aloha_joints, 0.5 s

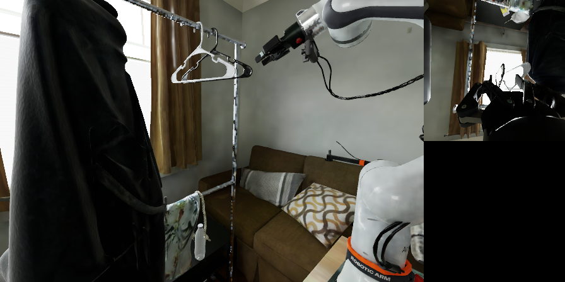R joints 16 -55 -11 -128 3 134 -14, 407 23 1024, 84 26 -47, -30 96 0, 66. Camera -82 613 833, 80 -58 -17, -58 -81 0
[0.284, -0.965, -0.185, -2.239, 0.046, 2.345, -0.250, 0.75]

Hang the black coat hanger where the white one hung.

[0.288, -0.903, -0.181, -2.264, 0.057, 2.434, -0.248, 0.50]
